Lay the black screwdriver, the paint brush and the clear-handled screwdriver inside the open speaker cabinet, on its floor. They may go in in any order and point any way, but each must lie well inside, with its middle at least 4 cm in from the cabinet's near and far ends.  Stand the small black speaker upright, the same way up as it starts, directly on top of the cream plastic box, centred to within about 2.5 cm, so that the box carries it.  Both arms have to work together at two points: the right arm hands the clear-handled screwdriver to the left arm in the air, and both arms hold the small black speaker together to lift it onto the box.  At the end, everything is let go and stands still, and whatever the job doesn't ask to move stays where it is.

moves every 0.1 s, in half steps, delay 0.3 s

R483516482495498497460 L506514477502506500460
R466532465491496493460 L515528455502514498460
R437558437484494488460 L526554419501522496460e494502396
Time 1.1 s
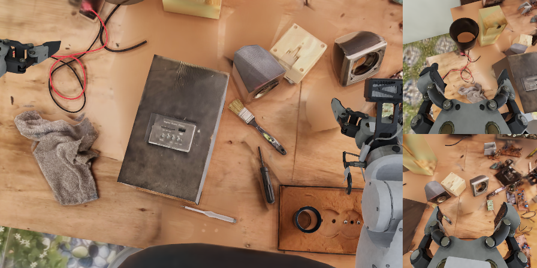C579 R578703305505557582600497495115e567701180 L429669326532559574591502458114e391681217

R420576417479492485460 L530568396501528496460e501498364
R406588407476488488463 L532584380500532498465
R406590407476488490477 L532582380501530496480
R408592407476488490492 L534582379499528496494
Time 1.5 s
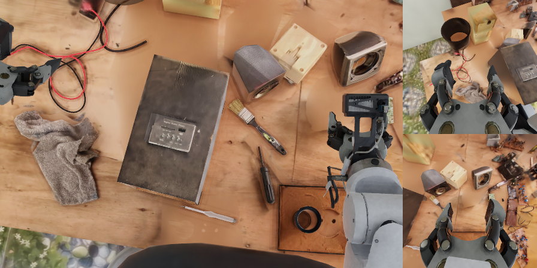C579 R566715293509566575599487500055e565699170 L436679309547556568581502442055e394682199

R408594407476486490500 L536582381497528496500
R413594411478486491500 L540580382497526494500
R417594412478488491500 L542580384497524494500e557462402
R436574431483490493500 L549580385497522496500e510424409
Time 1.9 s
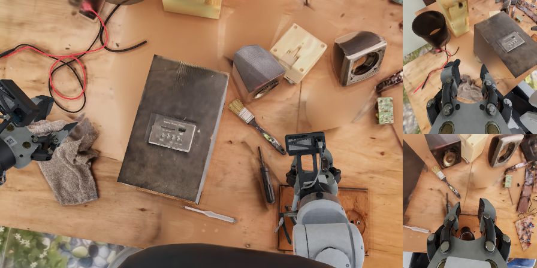C579 R549733275509576565597479510040e562695158 L443695285563553556566502424043e402678174

R450552453488492498500 L552582382497520496500
R476524479494496499500 L562586379495522497500
R491508491 L565584384497520494500e499438458
L570576394498518490500e476446477
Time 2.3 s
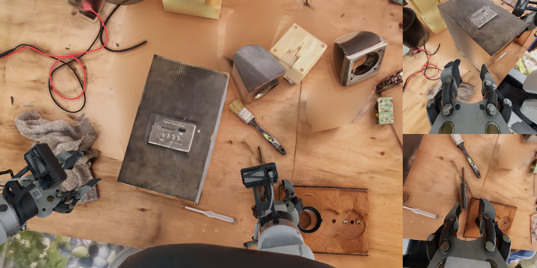C579 R538746263509582557595477518040e560693153 L453710263573551546553502415043e407668158

L573576395498518490500
L558556420498514490500
L544540444499510492500e458488519
L520520475499506496500e462490518
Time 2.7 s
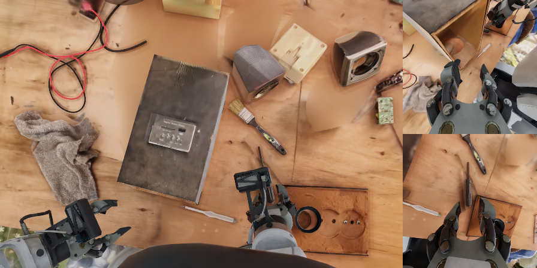C579 R537746263509582556595477519040e560693152 L465724245579547539543502410043e405659153

L509508482
hold
hold
hold
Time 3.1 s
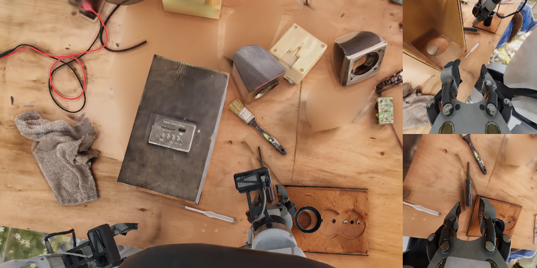C579 R537746263509582556595477519040e559693152 L470729238583544535539500408043e400657155

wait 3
R499518504502504500500
R497538507504506501500
R495552507
R499554508
R504544510
R506536509
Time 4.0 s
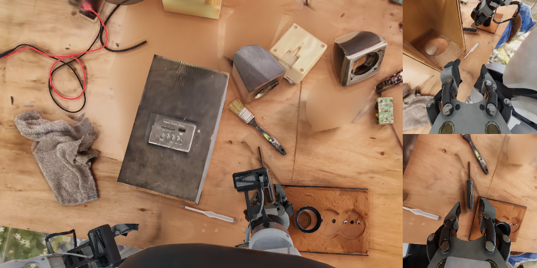C579 R536753264510581558596477516040e558693153 L470729238583544535539499408043e400657155

R505518507
R505506503
hold
hold
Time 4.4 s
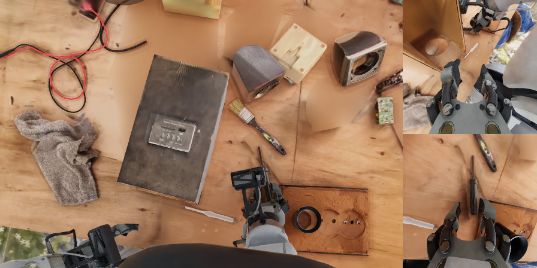C579 R536760265510581557596477516040e558694155 L470729238583544535539499408043e400657155

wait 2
R502500502500502500460
R502500502500502500460
R500500500500500500474
R500500500500500500482
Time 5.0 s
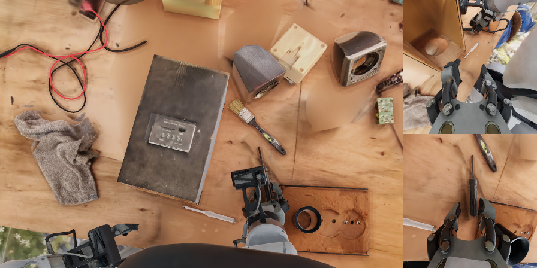C579 R537760265510581558596477516026e558694155 L470729238583544535539499408043e400657155

R500500500500500500482
R500500500500500500482
R500474498500498500490
R499446496500496500490
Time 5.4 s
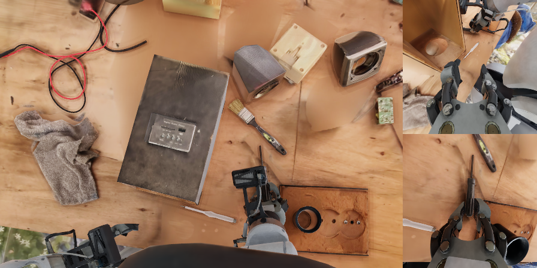C579 R537759265510581557596477515018e559694155 L470729238583544535539499408043e400657155

R496426485501472504490
R493424469499448508490 Le478490512
R506438461499440506490 Le474488512
R508452458499438506490 L499500496
R508464458497436505490
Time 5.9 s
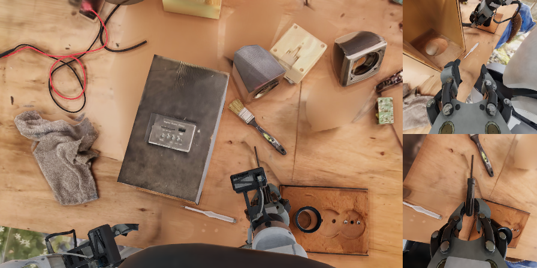C579 R534747262495582557592482534018e567691152 L470729239583544535539500408043e399657155

R510468458496436503490
R512470460494436503490 L522496497502504500500
R512472460494436501490 L545492493502508498500e488510516
R514474461496436499490 L584486493503514493500e490532528
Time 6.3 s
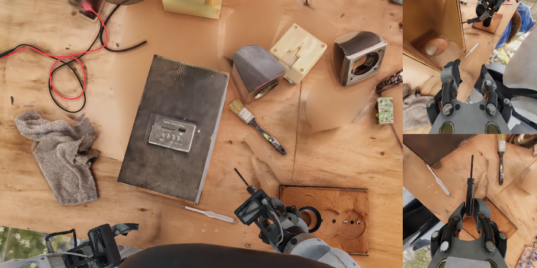C579 R533739253465582545567489573018e587683152 L470729238583544534539499408043e396657157

R512476460494436499490 L611482486503520493500
R514480463491438497490e584454580 L628480488505524491500
R515482465493440497490e574454585 L632478489504524489500
R516490473495454495490 L626490492504520489500e529578554
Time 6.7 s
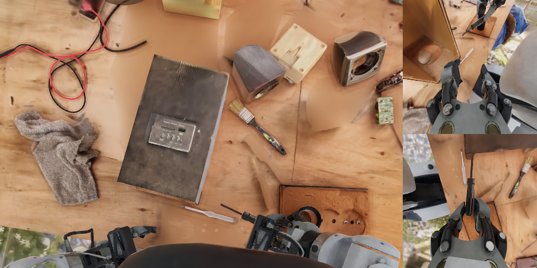C579 R533733242446582518526496596018e604676161 L485728236587543526530499404043e397662161

R512494484497470496490 L622496493502518489500e532576562
R503496493500486498490e528472536 L605510496501516494500
R506500499 L592514504501508496500
R504502497 L566520506
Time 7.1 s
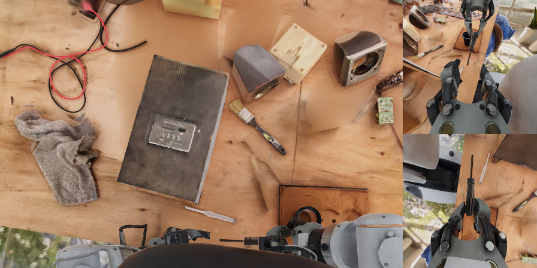C579 R534730236444583496493500600018e614670173 L510726233592537513514499401043e404676169

L550516506e525528528
Re515480516 L525510506e508516523
Re515480516 L510502500
R506500497
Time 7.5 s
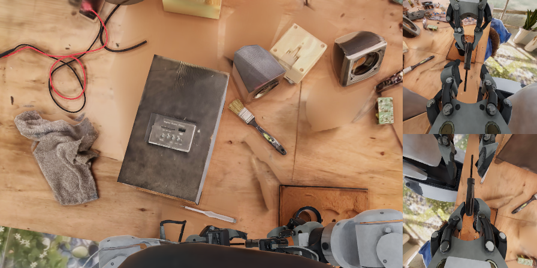C579 R534731236445584496491500600018e617666177 L525730234593535511512499401043e411684175

hold
hold
hold
hold
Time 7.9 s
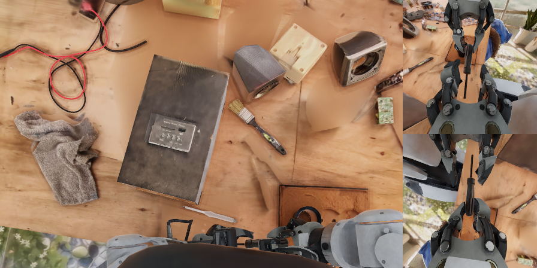C579 R535731236445584495491500600018e619665178 L526730234593535510511499401043e411686177

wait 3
L500500500500500500460
L500500500500500500460
L500500500500502500472
L501500496500502500483
L501500496500502500484
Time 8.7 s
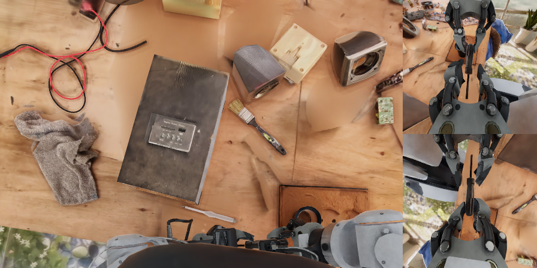C579 R534731236445584495491500600018e619664178 L526730234593535511511500401017e411686177

L501500496500500498484
L501500496
L499500496
L499498496
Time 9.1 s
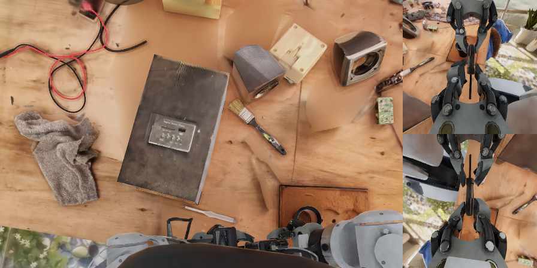C579 R534730236445584495491500600018e619664178 L526730234593535511511500401017e411686177

L501500496
L501500496
L501500496
L501500496
L501500496
L501500496
L501500496
L499500496
L499500496
L501500496
R500500500500500500520 L501500496
R500500500500500500520 L499500496
R500500500500500500516
L497498505
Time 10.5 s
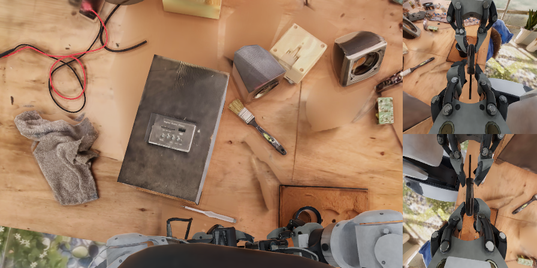C579 R534730236445584495491500600021e619664178 L526730234593534511511500401017e411686177

L497498507
L497498507
L497500507
R515482504 L468500505500496502490
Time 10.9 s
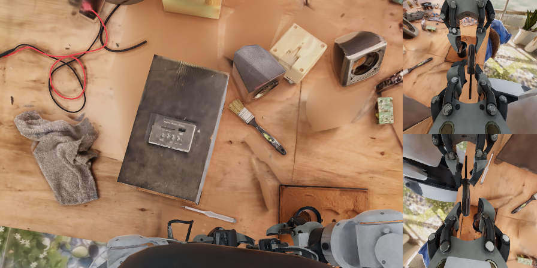C579 R534730236445584496492499600036e619663178 L526730233593534510510499401017e409684176

R530462509498502500500 L438500504
R532478564502528498500 L392510507503478504490
R527506609501550496500e496516527 L362518508503464504490
R514530627500556498500e473556537 L348532502499450506490
R505544631500556498500 L348534514497436507490
R492550629500556500500 L361536518495436505490e495426442
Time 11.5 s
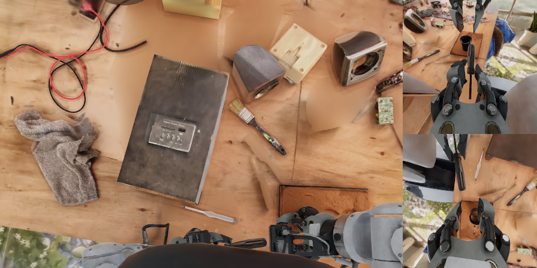C579 R540727248446584506511500599036e619664181 L508731233591534523524500403017e402675170

R490554627500556500500 L368538525497436505490e513450453
R488556619498554502500 L402528524499452504490
R488556613498550502500 L432522517497466505490
R489542585498538500500 L464506516500482502490
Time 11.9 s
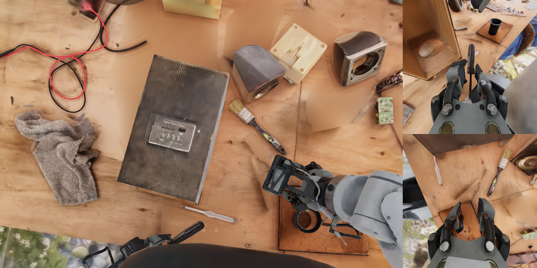C579 R542737276456585528551499586036e610678189 L480737238571536561566500425017e398661159

R489528556498526502500 L485502508
R492514528500512502500 L493500507
R495506507 L493498507
L493498509
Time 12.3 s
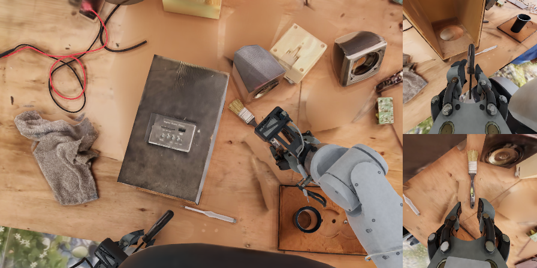C579 R542746294465585539574500567036e599688196 L472740239561538570576499435017e401658155

L493498509
L493498509
L493498509
L493498509
L497498507
L499498504
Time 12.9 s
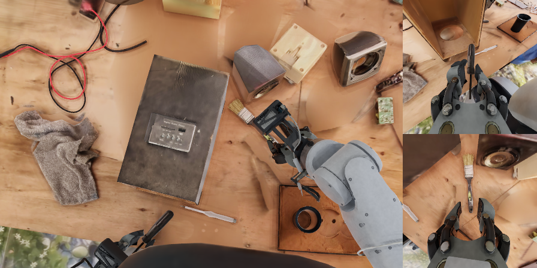C579 R541747295465585539575500566036e597689197 L472740239561538570576499435017e401658155

L499498504
L499498504
L499498504
hold
R498520502500496500500 L515502528502496500490
R495540507500494500500 L528506550502492500490
R493552507 L552508585504486497490
R491552507498496500500 L564514607504482497490
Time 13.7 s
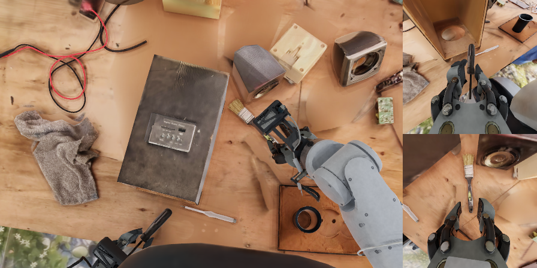C579 R541748295465585539574500567036e596690198 L472741242559538571577500436017e403661155

R491544506 L564512607504482497490
R493534509 L555516594500484498490
R495518505 L543512568496488501490
R498504502 L532506552494490503490
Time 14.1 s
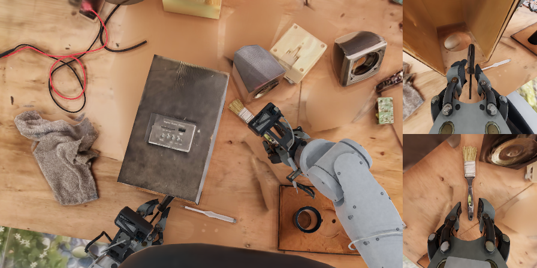C579 R539759296464585538572500569036e593691200 L482744261551537578584500445017e413673159

L518504523494494503490
L507498507
hold
hold
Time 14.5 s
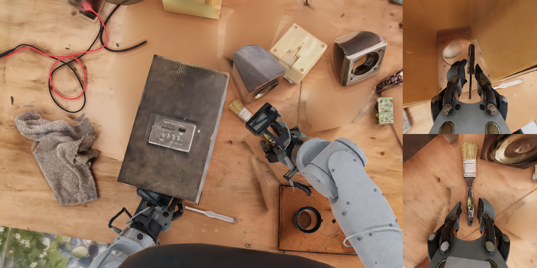C579 R539761297464585537572500569036e592692201 L489746272544541580588500452017e422681164

hold
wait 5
R500500500500500500463 L502500500500500500528
R500500500500500500463 L500500500500500500528
R500500500500500500476 L500500500500500500522
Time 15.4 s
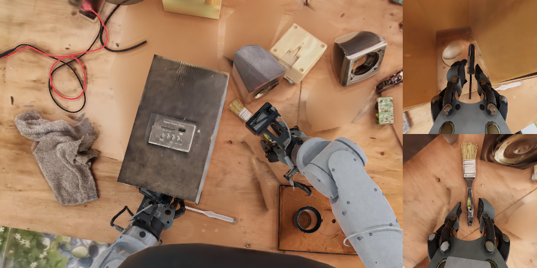C579 R539761297464585537572500569036e592692201 L489746272544541580588500452017e423681164

R500500500500500500483 L500502500500500500505
R500500500500500500483
R500500500500500500483
hold
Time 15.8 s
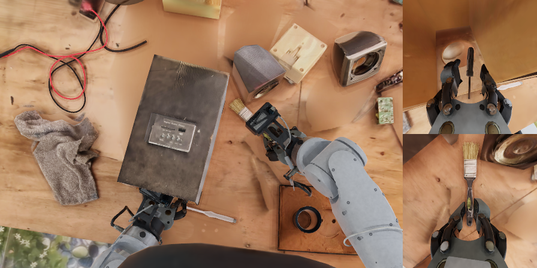C579 R539761297464585537572500569017e592692201 L489746272544541580588500452043e423681164

R501474496
R501448494
R516434461500484498490
R529434425499468496490
